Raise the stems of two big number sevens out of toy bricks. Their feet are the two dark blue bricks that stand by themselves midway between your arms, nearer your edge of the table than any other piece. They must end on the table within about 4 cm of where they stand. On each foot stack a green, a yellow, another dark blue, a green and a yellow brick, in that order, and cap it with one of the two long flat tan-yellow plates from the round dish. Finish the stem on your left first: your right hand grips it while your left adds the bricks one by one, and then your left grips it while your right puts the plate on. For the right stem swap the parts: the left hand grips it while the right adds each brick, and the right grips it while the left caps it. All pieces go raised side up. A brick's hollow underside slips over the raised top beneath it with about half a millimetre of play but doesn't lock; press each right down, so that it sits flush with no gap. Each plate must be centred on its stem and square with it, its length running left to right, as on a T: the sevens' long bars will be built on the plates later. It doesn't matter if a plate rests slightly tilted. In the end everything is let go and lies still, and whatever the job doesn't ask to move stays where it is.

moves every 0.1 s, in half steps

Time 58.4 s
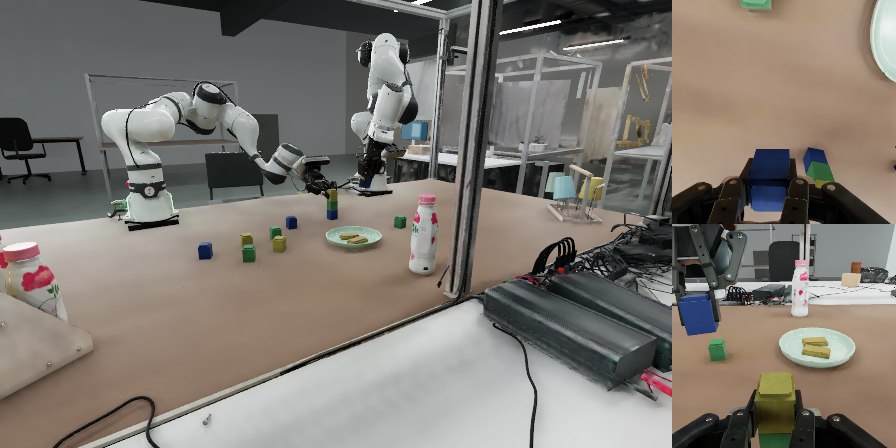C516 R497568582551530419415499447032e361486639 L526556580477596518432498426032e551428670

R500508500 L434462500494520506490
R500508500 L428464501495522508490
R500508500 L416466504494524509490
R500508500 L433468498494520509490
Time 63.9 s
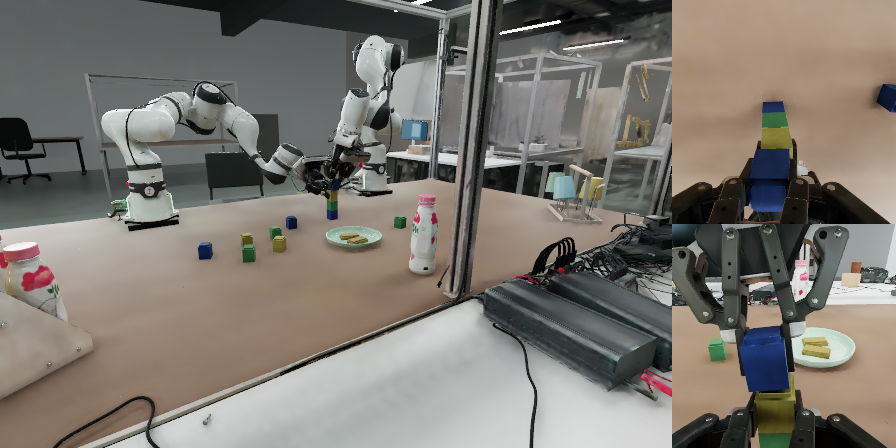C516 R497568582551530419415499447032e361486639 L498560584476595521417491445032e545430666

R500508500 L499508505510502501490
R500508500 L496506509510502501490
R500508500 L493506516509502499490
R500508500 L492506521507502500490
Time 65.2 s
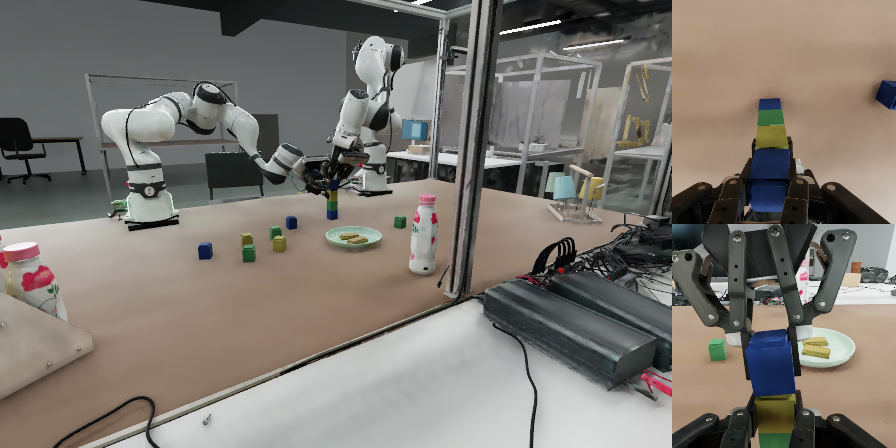C516 R497568582551530419415499447032e361486639 L496560584475594522417491445032e545431665

R500508500 L478504499506502499490
R500508500 L478504502506502499490
R500508500 L480506502505502497490
R500508500 L484510505
R500508500 L484510505
R500508500 L484510505
R500508500 L484510505
R500508500 L484510505
R500508500 L484510505
R500508500 L484510505
R500508500 L484510505
R500506500 L484510505
R500506500 L484510505
R500508500 L484510505
R500506500 L484510505
R500506500 L484510505
R500506500 L484510505
R500506500 L486514504502500496490
R500506500 L488518503500498493490
R500506500 L488518503500498488490
R500506500 L486518504500500484490
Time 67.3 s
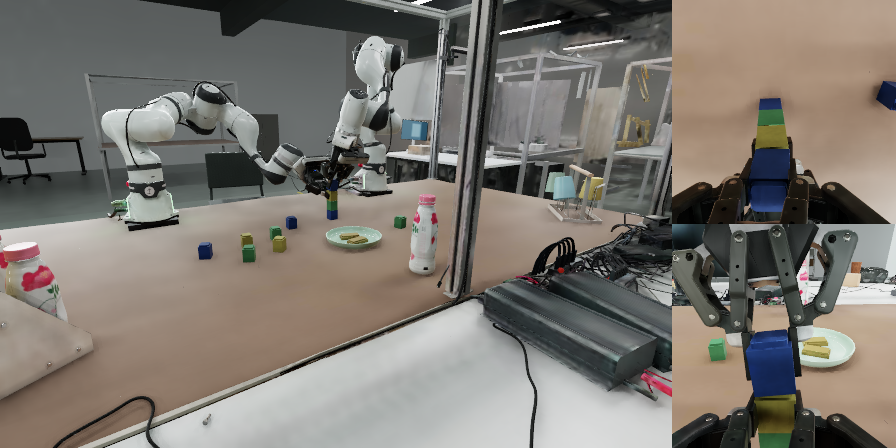C516 R497568582551530419415499447032e361486639 L496560584476594523417492444032e545431665

R500506500 L488518503498500480490
R500506500 L488516503498500480490
R500506500 L492514502498500480490
R500506500 L494512501497500479490
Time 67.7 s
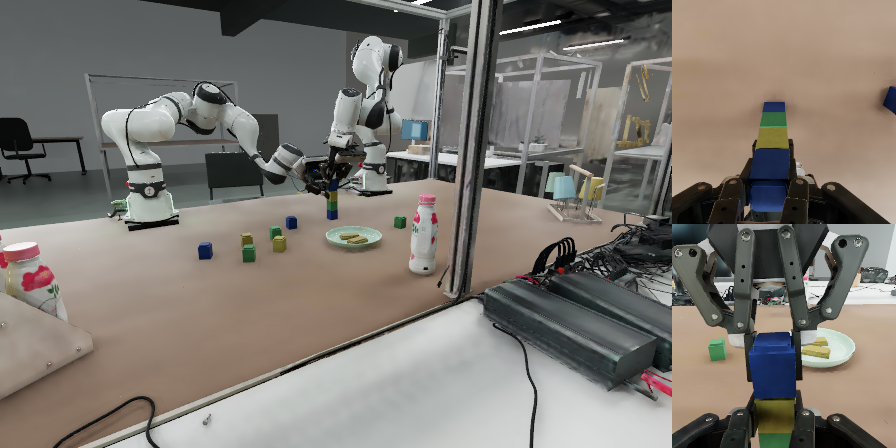C516 R497568582551530419415499447032e361486639 L496560584483596521417498445032e543431665

R500506500 L497510502497500483490
R500506500 L498508501498500489490
R500506500 L498506501500500493540
R500506500 L498506501499500494540
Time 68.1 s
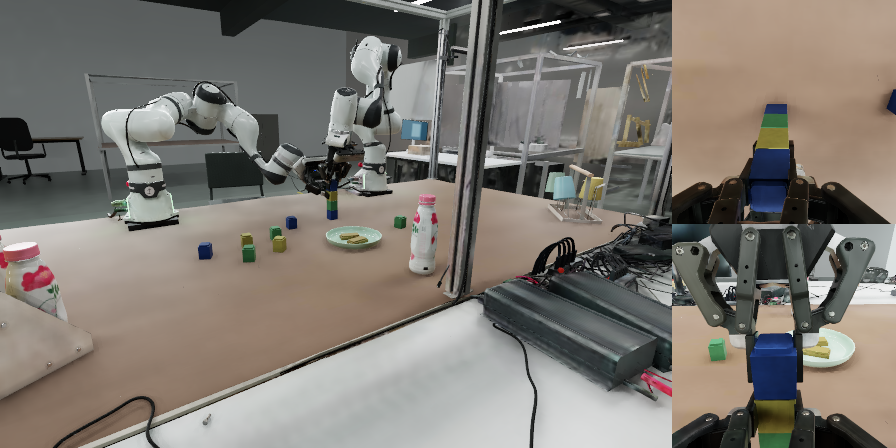C516 R497568582551530419415499447032e361486639 L496561584486597521417500445038e542431665

R500506500 L500504500499500494540
R500506500 L502502499499500494530
R500506500 L510478489499498494516
R500506500 L518456480499498494500
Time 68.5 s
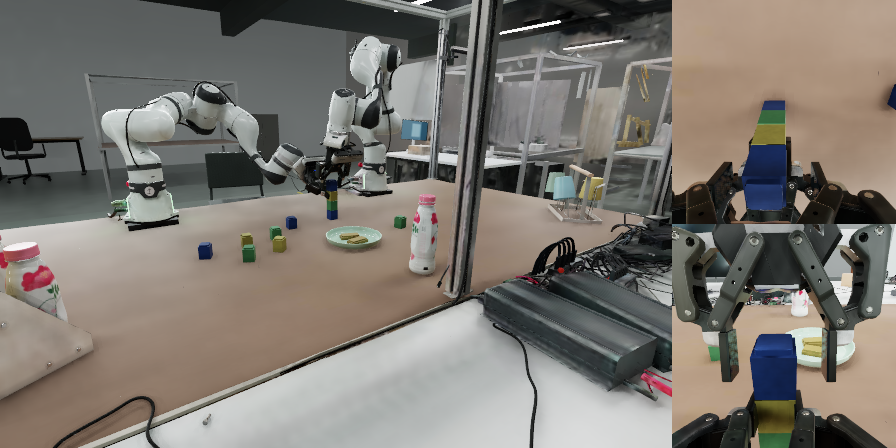C516 R497568582551530419415499447032e361486639 L495561585487597521416500445073e542432665

R500506500 L526428473499498494500
R500506500 L532406469499498494500
R500506500 L537406473499498494500
R500506500499500498540 L560424471499496494500
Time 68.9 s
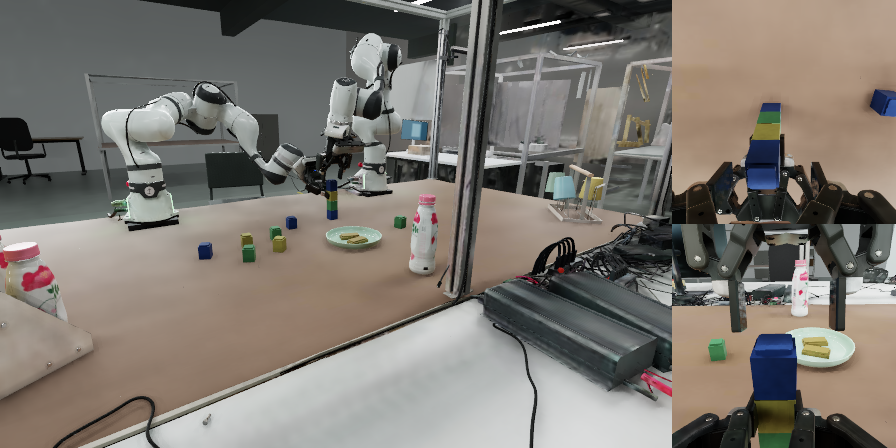C516 R497568582551530419415499447032e361486639 L496552580486597521417500445073e543431666

R500506500499500498540 L582446469499494494500
R500506500499500498540 L590466471500494493500
R502502499499500498536 L602484471500494493500
R509484499499500494524 L605498472499496494500
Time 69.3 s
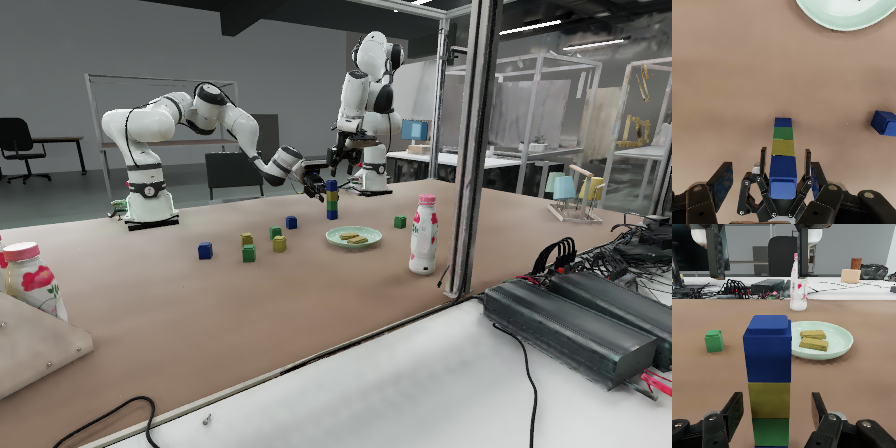C516 R495572582550531419415498447070e361487639 L507548575486597520420500441073e545430667

R512478500499500494511 L606506471499496494500
R510478501 L581506479499498494500
R508484502 L579514476499498494492
R505490504 L581520472499498494492
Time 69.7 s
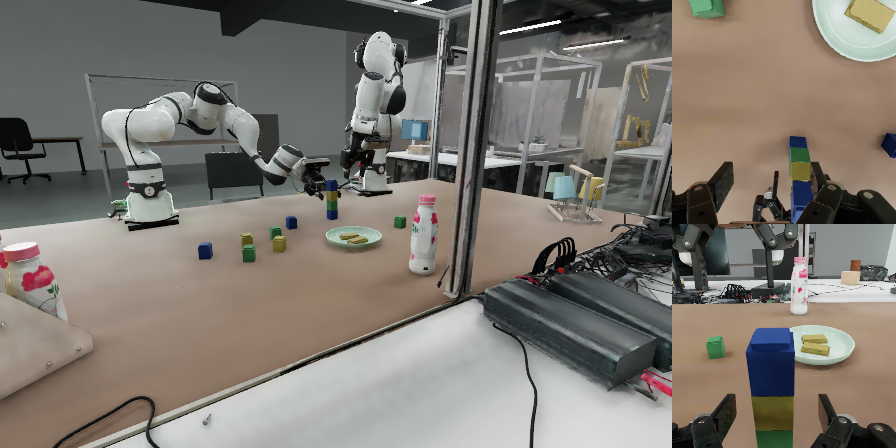C516 R497569581550530419415499447076e362487639 L518550573485597519422500437068e548431666

R501496506 L591526466499498494493
R499498503 L576520468499498494500
R498490501 L580522466499498494500
R499480498 L584524461497498495500
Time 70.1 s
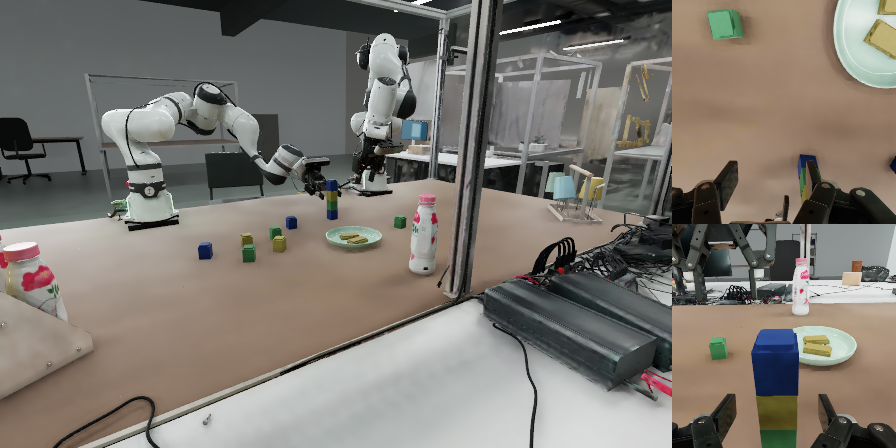C516 R497569582551530419416500446076e361487639 L527554570484597519424500435065e550432663

R499472498 L594528458496498493500
R496478498 L577522465497500495500
R492478495 L580524466499500494500
R490476495 L583526464499498494500
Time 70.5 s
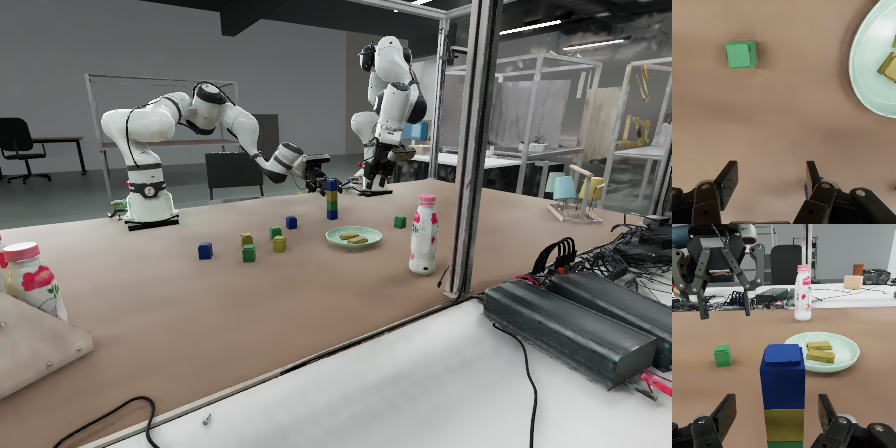C516 R499565583552528419416501446076e361486639 L537558566483597518426499432065e553435660

R489472493 L593530460498498492500
R486478492 L578524467498500492500
R483476491500500507500 L578530467499500494500
R480474491501500509500 L580536466499498494500
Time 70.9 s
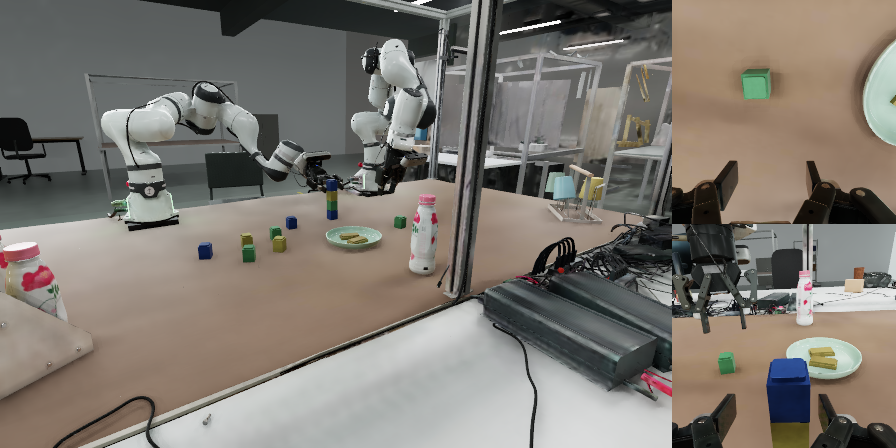C516 R500562583553527419416503446076e360486640 L547563562483597517429499430065e556438656

R480472491501500509500 L584540465499498494500
R480478491502500511500 L573532470499498494500
R479488492502500511500 L557536475499500494500
R480496491503500512500 L543536479499502494500
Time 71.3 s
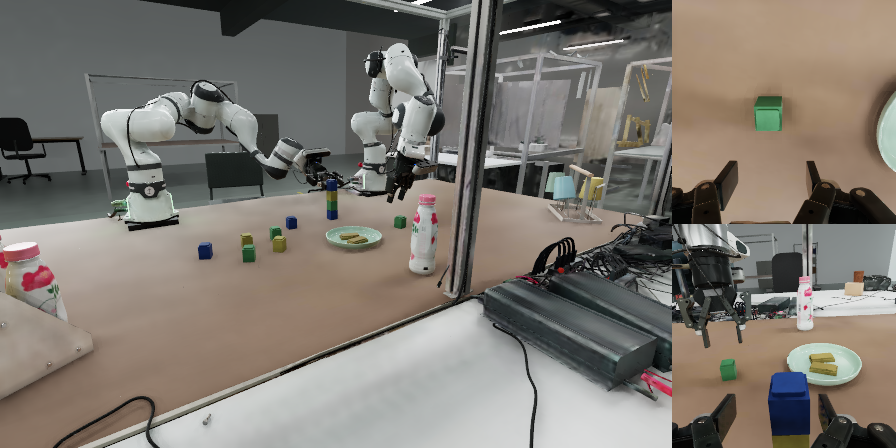C516 R500559583553526419416503446076e359485640 L554569560482597516431499428065e558442652

R480498491503500512500 L534534482499504494500
R480500491503500512500 L531532486499504494500
R480500491503500512500 L531526486499504494500
R482500494502500511500 L530520489499506494500
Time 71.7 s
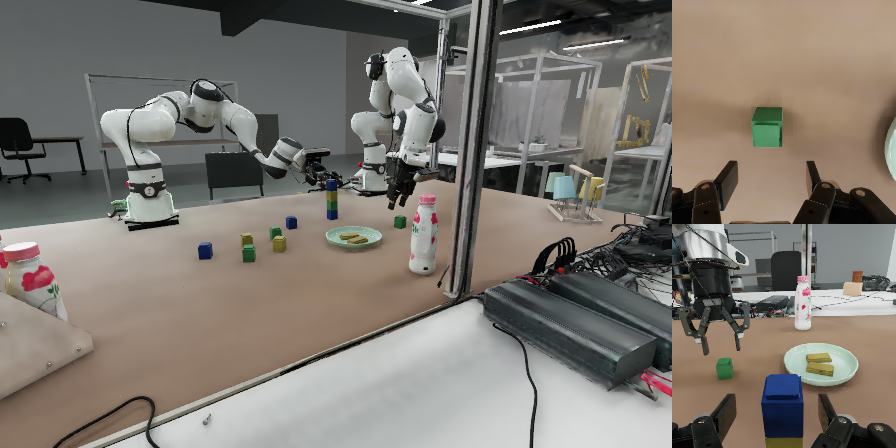C516 R498558582552527419416501446076e359484640 L555575559482597516431499428065e559444649

R487500498502500508500 L530516489499506494500
R492500502 L530514489499504494500
R498502504 L530512489499504494500
L530512489499504494500
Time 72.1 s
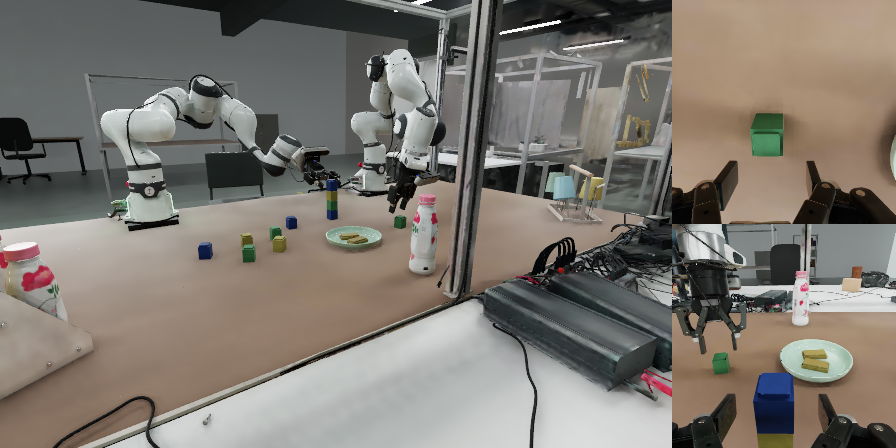C516 R496558582551530420416499446076e358480639 L556578558482597516431499428065e559446648

R504502500 L529508490499504494500
R506500499 L529504490499504494500
R505500497 L527498491499506494500
R505500497 L527496491499506494500
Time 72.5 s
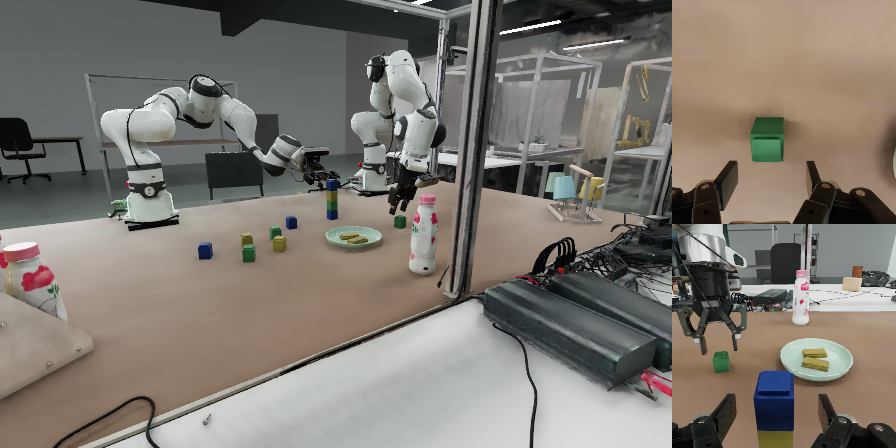C516 R496559582551530420416499446076e358480639 L556579558482597516431499427065e560447647

R505500497 L525496492499506494500
R505500497 L525496492499504494500
R505500497 L522496494500504496500
R506500499 L514498496
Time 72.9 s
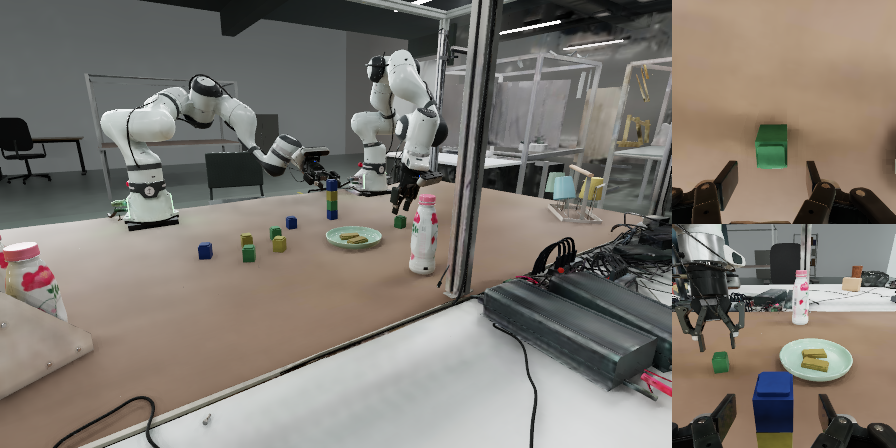C516 R496559582551530420416499446076e358480639 L559578557485598515430500429065e560447647

R505500501 L507500500
R505500501
R505500501 L498500504
R507498503 L497498502
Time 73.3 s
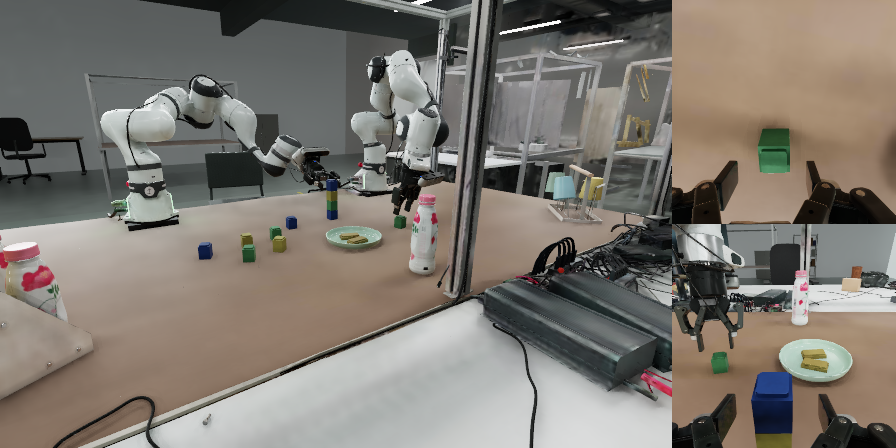C516 R496559581551530419416498446076e358480639 L560579557485598515430500429065e560447647

R505498504 L497498502
R504498502 L497498502
hold
hold
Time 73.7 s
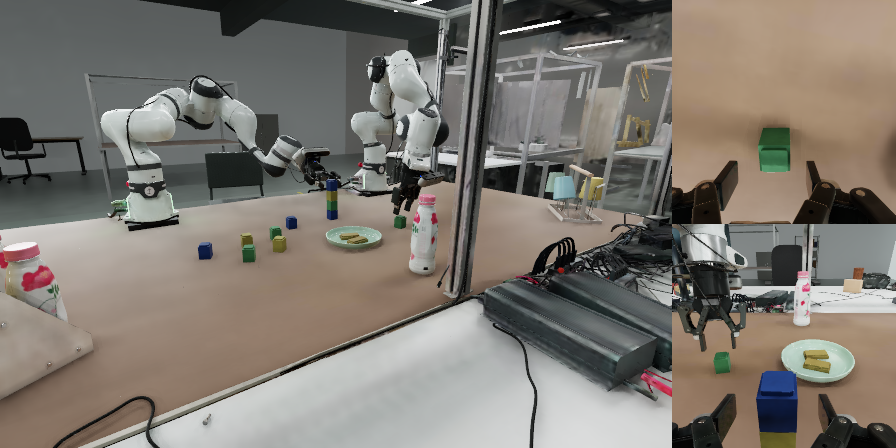C516 R497559582552529420416498445076e359481639 L560578557485598516429501429065e560447647

hold
hold
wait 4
R498498501 L500516500
R497496502 L498530501
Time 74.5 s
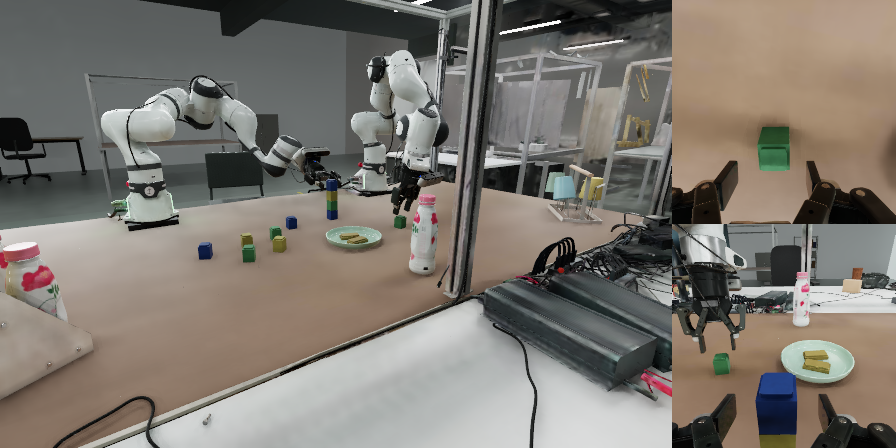C516 R497559582552529419416499446076e359481639 L560579557485598516429501429065e560447647

R495496503 L498542501
R495496503500502500500 L499542498
R495498503 L500538493
R495498503 L501532490
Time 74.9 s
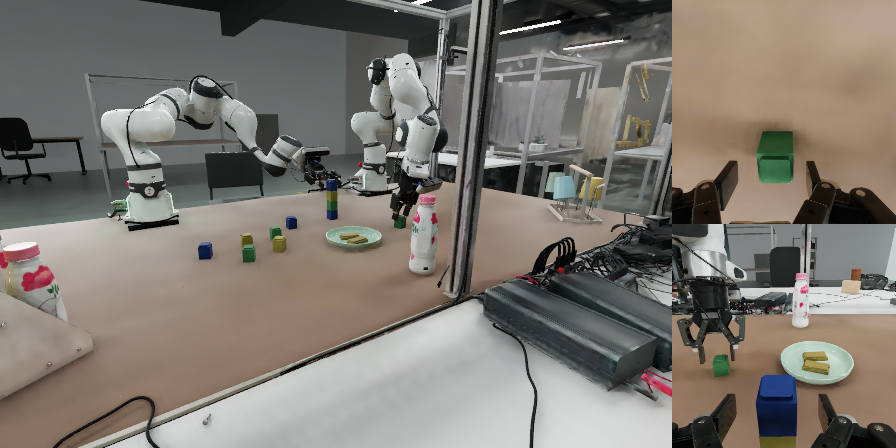C516 R497558582551529419416499446076e359481639 L559584559485597518429502429065e561450645

R495500503 L500526488
R495502503 L501524490
R495502503 L501522490
R495502503 L501520490
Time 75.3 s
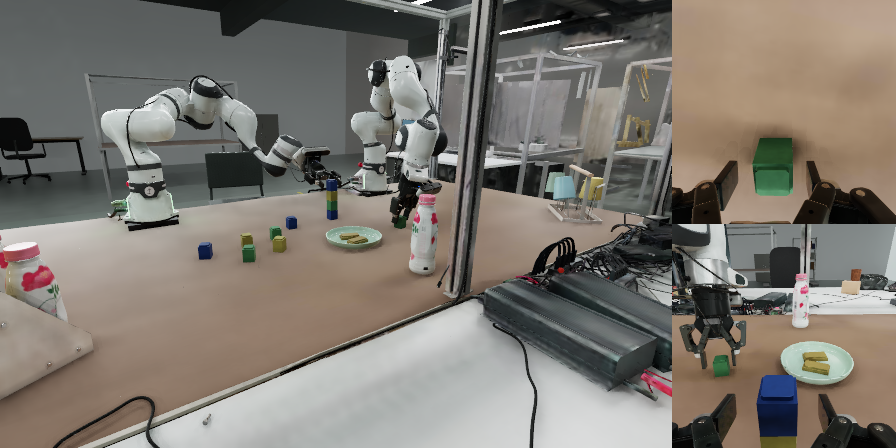C516 R497558582551529419416499446076e359481639 L559587558485597518429502429065e561451644

R494502501 L503514489
R496502500 L503510489
R497502499 L503508489
R496504498 L504506491
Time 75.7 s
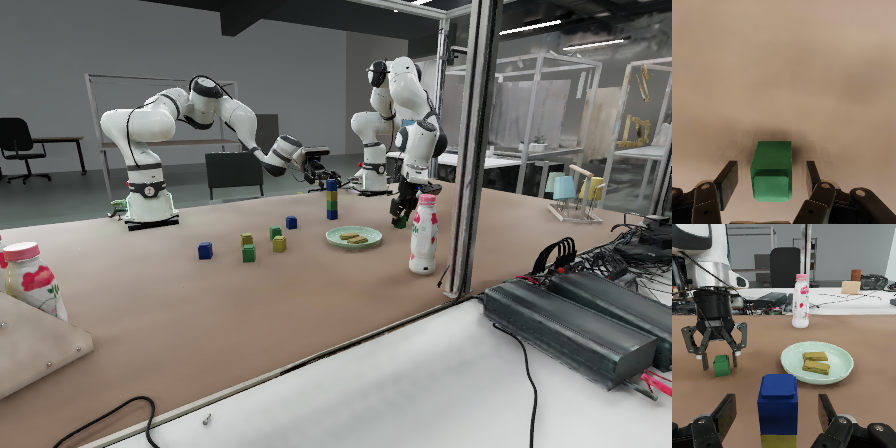C516 R497558582551529419416499446076e358481639 L559588558485597517429502429065e561452643

R496504498 L502506492
R498504497 L501506495
R498504497503500501478 L501506497497500499484
R498504497503500501478 L500504500499500498484
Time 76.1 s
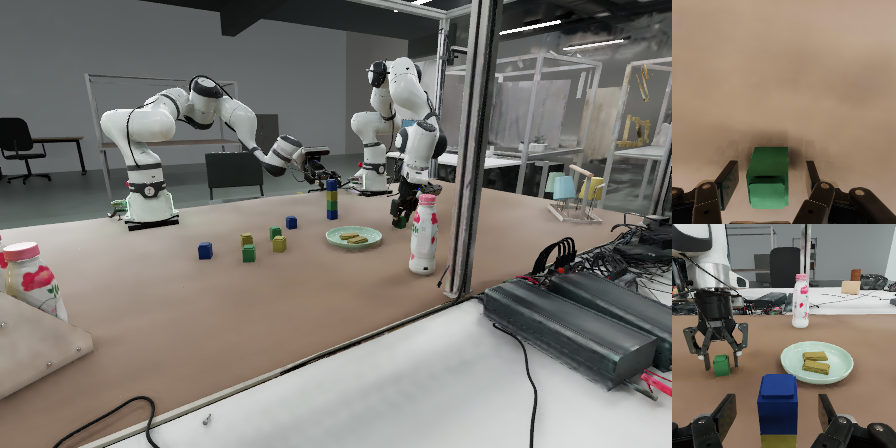C516 R497558582551529419416499446068e358481639 L559589557485598516429501429057e561452643

R498504497503500501460 L501502502499500498460
R498502497501500502460 L500500504500500500460
R499502498500500500460 L502500503500500500460
R500502500500500500460 L503500505500500500469
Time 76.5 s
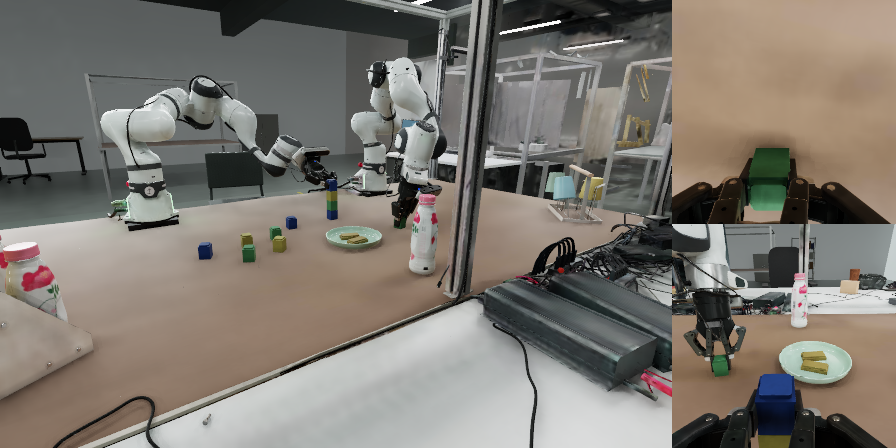C516 R497558582551529419415499447032e358481639 L559589557485598515429500429032e561453643

R501502502500500500468 L503500505500500500469
R501502502500500500468 L503500505500500500469
R501502502500500500468 L503500505
L500500504
L500500504
L500500504
L500500504
L500500504
L500500504
L500498504
L500498504
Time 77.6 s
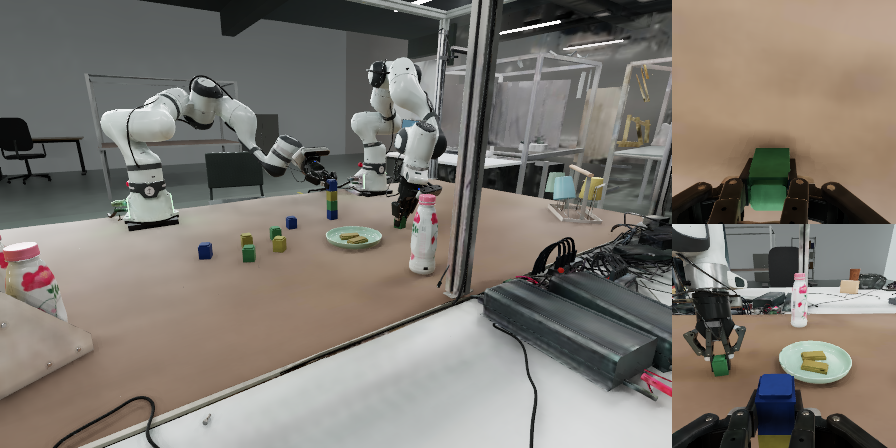C516 R497558582551529419415499447032e358481639 L559589557485598515429500429032e561452643

L500500504
L500500504
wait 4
R501504502 L498470501
R501506502 L498440501
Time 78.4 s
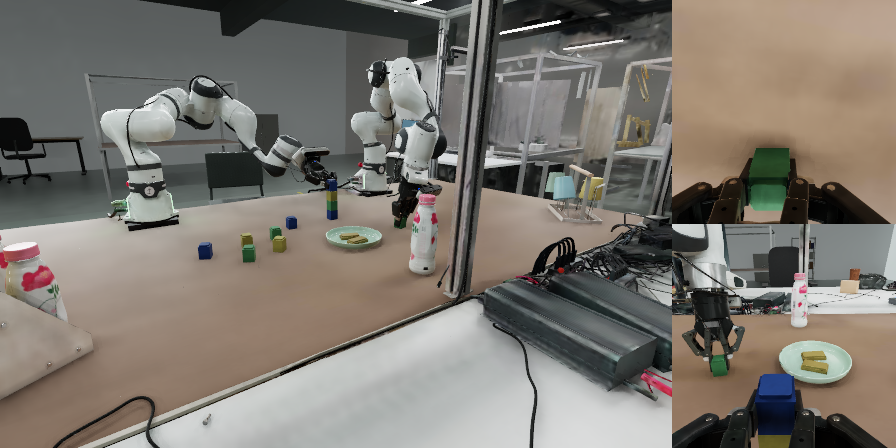C516 R497558582551529419415499447032e358481639 L560589557486598515429501429032e561451644

R500510500 L497410499501502502490
R500510500 L484390505500504504490
R500510500 L470382509500506504490
R500510500 L462390514501508506490
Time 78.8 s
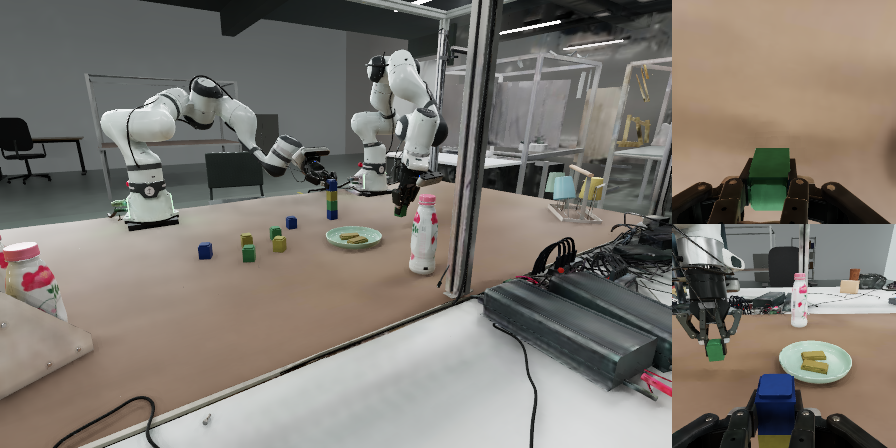C516 R497558582551529419415499447032e358481639 L559576558486598516428500431032e560446648

R502510499 L441404522501508506490
R502510499 L427418526500506507490
R502510499 L417426529501506509490
R502510499 L412428532501504509490
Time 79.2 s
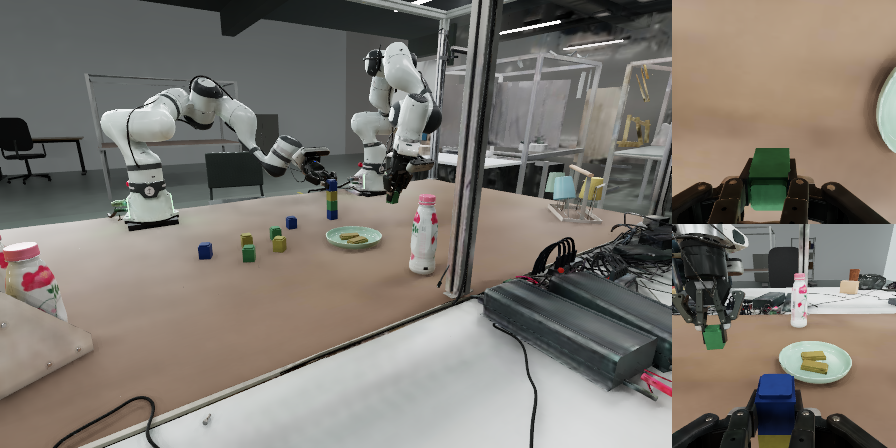C516 R497558582551529419415499447032e359481639 L551566562485597517424499435032e557439654

R502510499 L409426531501504509490
R502510499 L411424530501502509490
R502510499 L411422530501502509490
R502510499 L411422530502500508490
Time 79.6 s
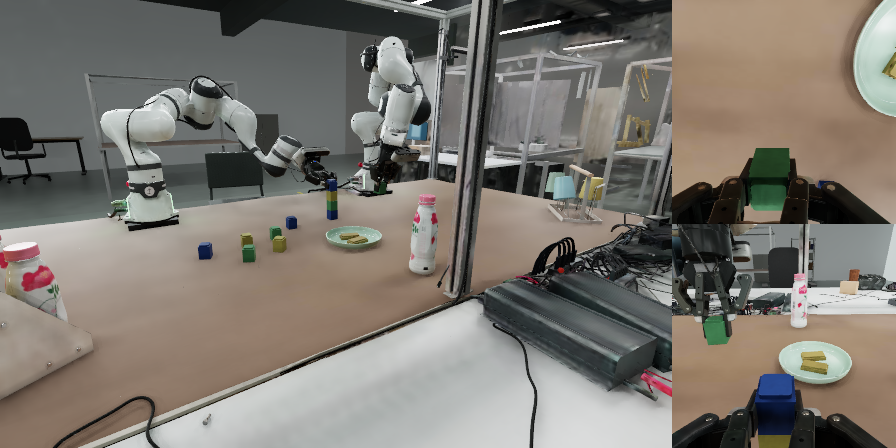C516 R497558582551528419415499447032e359481639 L539558567484597518421498439032e554434660

R502510499 L411422530502500508490
R502510499 L408426530502498508490
R502510499 L406428531501498509490
R502510499 L406430531501498509490
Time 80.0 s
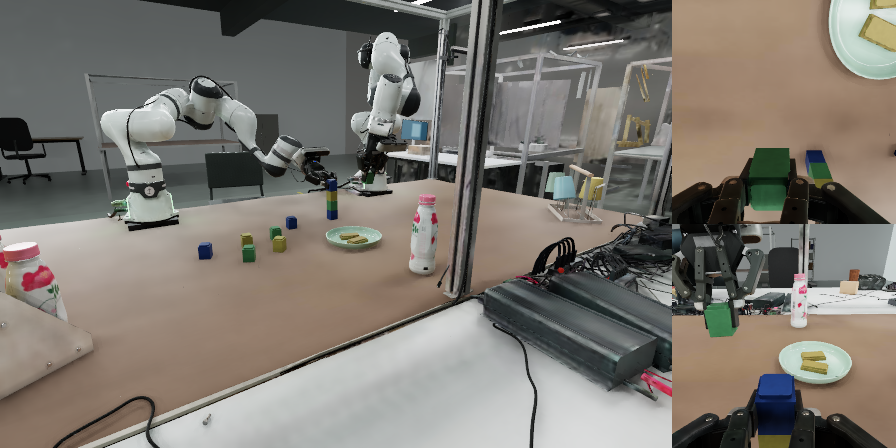C516 R497558582551528419415499447032e359481639 L528550572482597519419496442032e551431666

R502510499 L403436533501500509490
R502510499 L400442535502500508490
R502510499 L398448536503500510490
R502510499 L398460536503500510490
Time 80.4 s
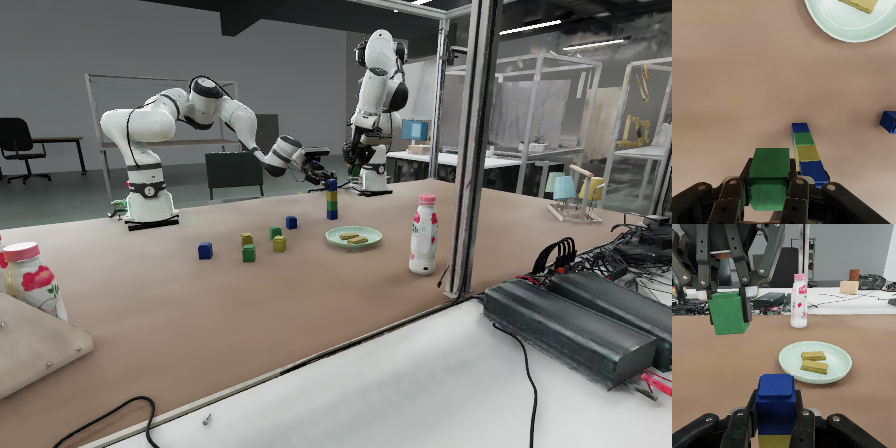C516 R497558582551528419415499447032e359481639 L515545577481596520417494445032e548428671

R502510499 L405470532502498508490
R502510499 L416478527502498508490
R502510499 L425480519501496506490
R502510499 L439480511500496507490
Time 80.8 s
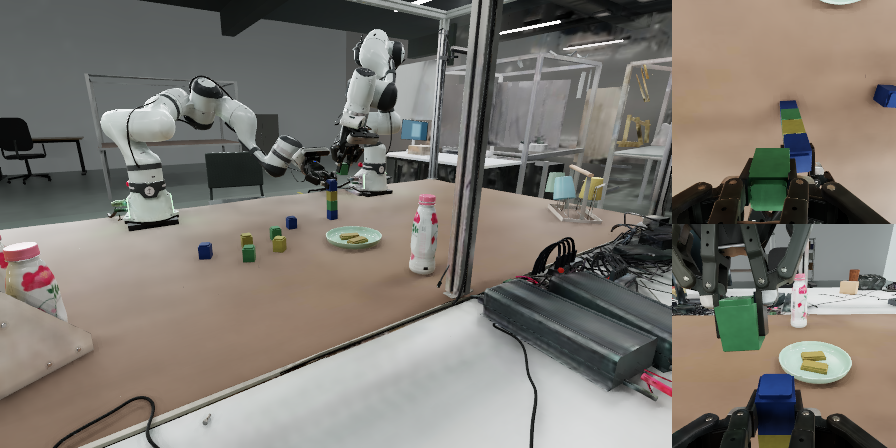C516 R497558582551528419415499447032e359481639 L505544583480595522415494448032e546427673

R502510499 L451486504500494507490
R502510499 L461492498499492505490
R502510499 L466496495499492505490
R502510499 L465498493499492505490
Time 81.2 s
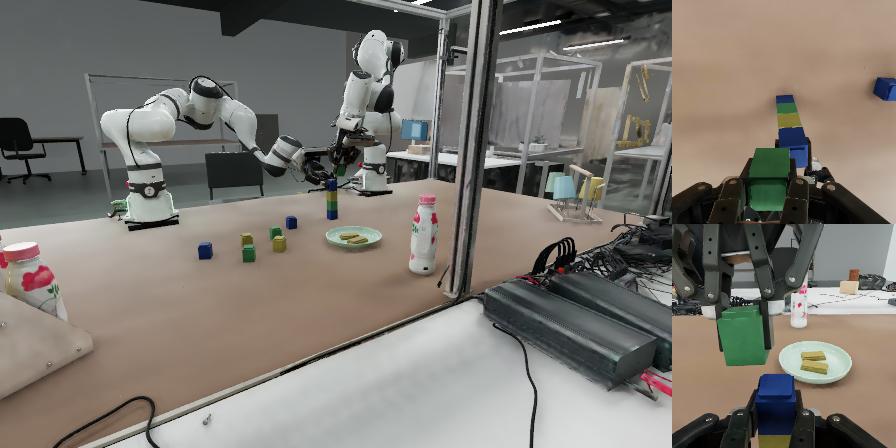C516 R497558582551528419415499447032e359481639 L503546584480595522415494448032e546427673

R502510499 L464498491499492505490
R502508499 L462498491499492505490
R502510499 L462500491500492507490
R502510499 L463496489500492507490
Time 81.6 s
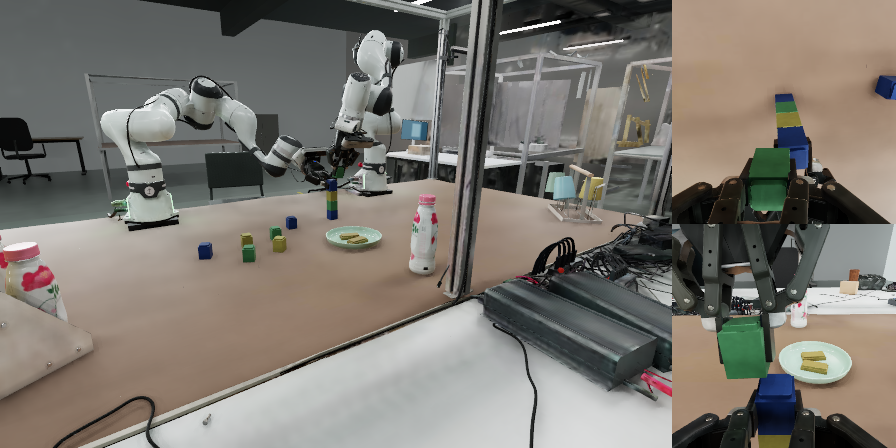C516 R497558582551528419415499447032e359481639 L502548585480595522415494448032e545427673

R502508499 L466494486500492507490
R502510499 L469490484499494505490
R502510499 L470488481499494505490
R502508499 L470486481499494505490
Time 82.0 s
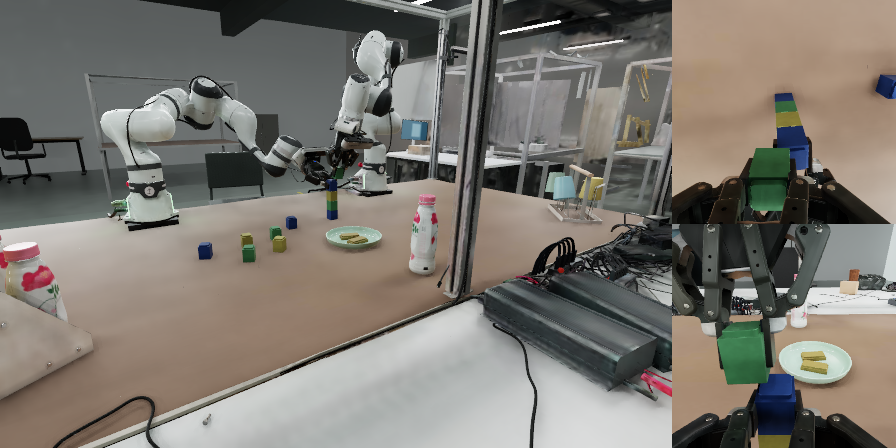C516 R497558582551528419415499447032e359481639 L501549586479595522415493448032e545427673

R502508499 L471486483499494505490
R502508499 L474488483500494504490
R502508499 L482490485500496504490
R502508499 L488494488
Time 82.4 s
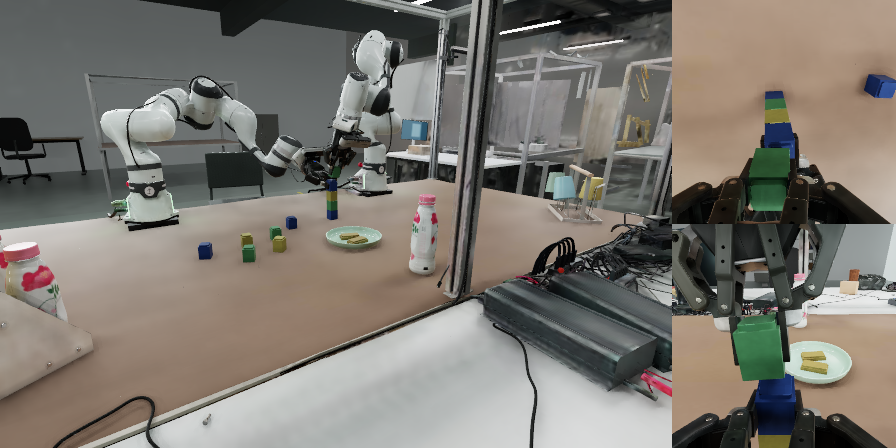C516 R497558582551528419415499447032e359481639 L498547584477595520416491446032e545427673

R502508499 L495498491
R502510499 L498502497
R502508499
R502508499
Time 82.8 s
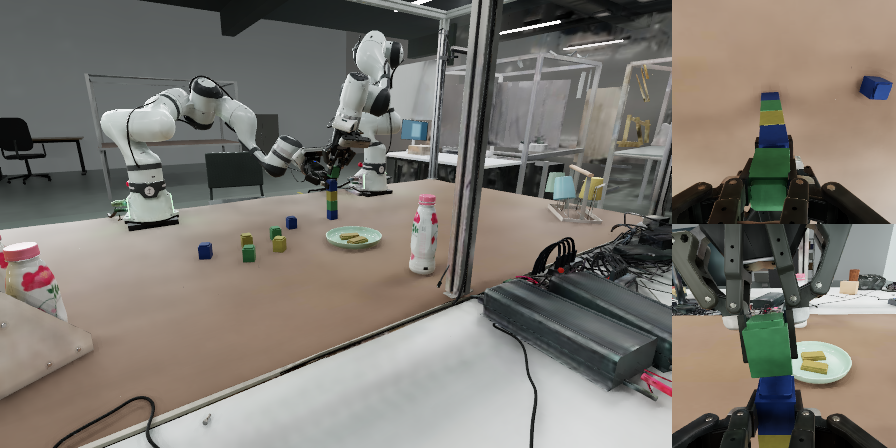C516 R497558582551528419415499447032e359481639 L497547583476595520416490446032e545428672

R502508499
R502508499 L502498503
R502508499 L502496503
R502508499 L502496503
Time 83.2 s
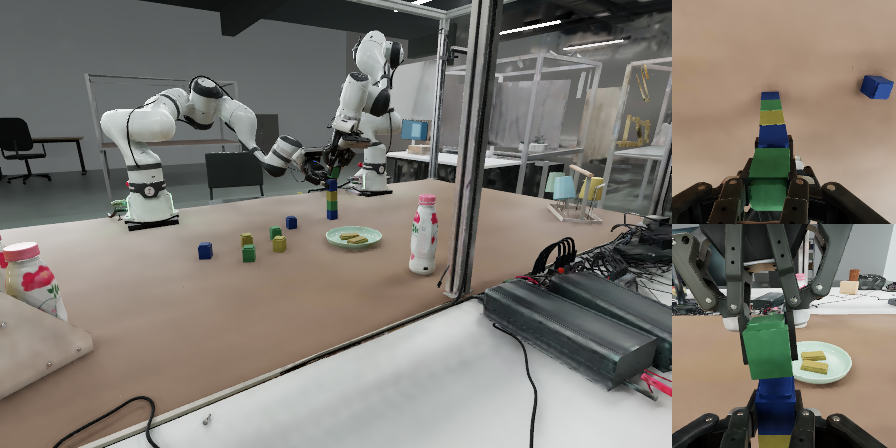C516 R497558582551528419415499447032e359481639 L497547583476595521416491446032e545428671

R502508499 L502498503
R502508499 L504498502
R502508499
R502508499 L502504503499498498490
R502508499 L502510503
R502508499 L501516506501498497490
R502508499 L500520507500496496490
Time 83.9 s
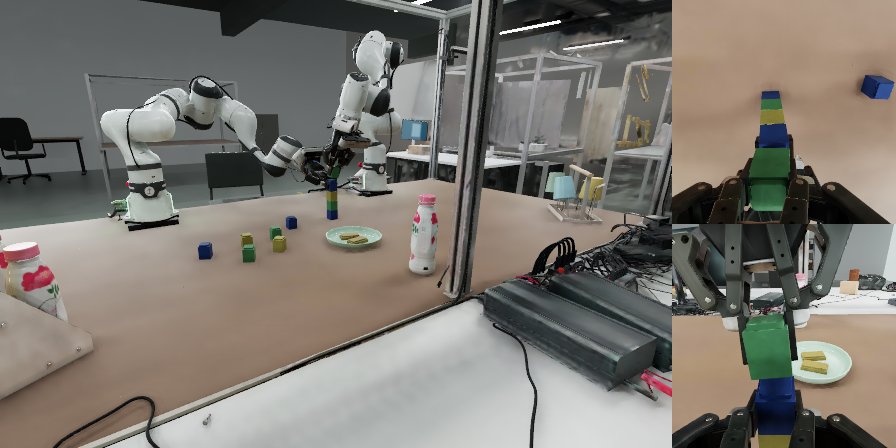C516 R497558582551528419415499447032e359481639 L497547583476595521417491445032e545428671

R502508499 L500520507
R502508499 L500518504
R502508499 L499516503
R502508499 L501514502
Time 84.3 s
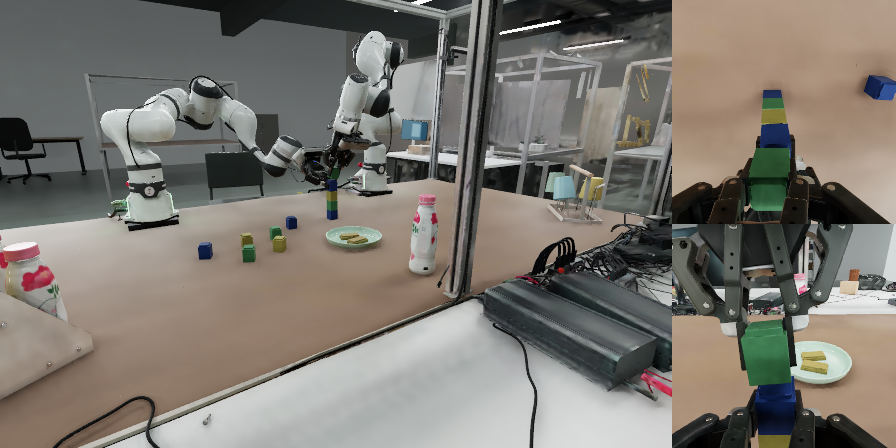C516 R497558582551528419415499447032e359481639 L497548584476595522417492444032e545428671

R502508499 L501512502
R502508499 L501512502
R502508499 L501512502
R502508499 L503508501
R502508499 L504504500
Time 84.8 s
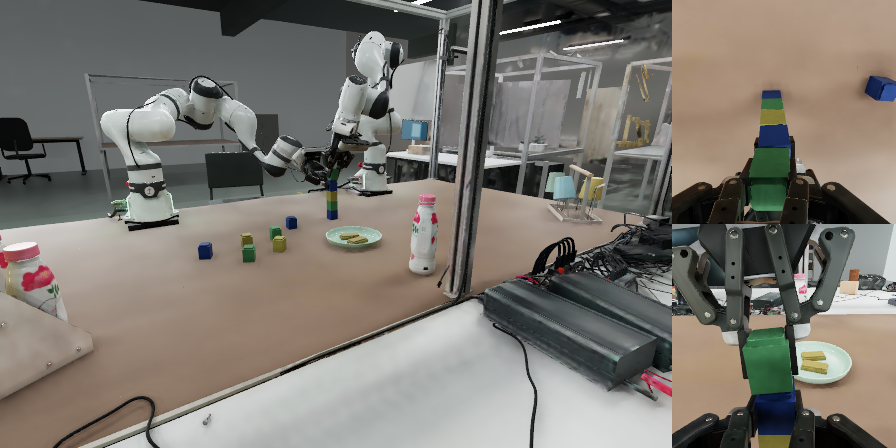C516 R497558582551528419415499447032e359481639 L497550584477595521418492444032e545428671

R502508499 L506500499
R502508499 L506500499
R502508499 L506498499
R502508499 L506498499
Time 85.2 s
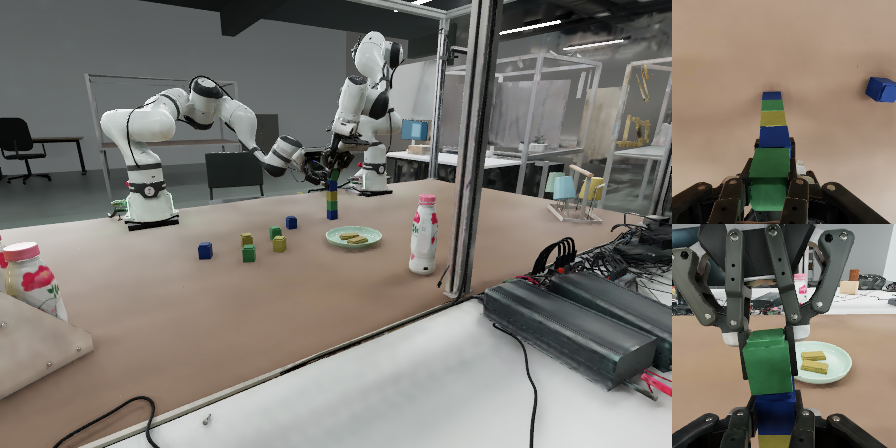C516 R497558582551528419415499447032e359481639 L497550584477595520417492444032e545428671

R502508499 L504498500
R502508499
R502508499
R502508499
R502508499
R502508499 L500502504505502501490
R502508499 L497508511509502504490
R502508499 L496508516509502504490
R502508499 L493506523509502504490
R502508499 L490506522508502505490
R502508499 L488506523508502505490
R502508499 L485506518508502505490
R502508499 L482506516508502505490
R502508499 L477506509508502505490
R502508499 L474506504508502505490
R502508499 L475506501508502505490
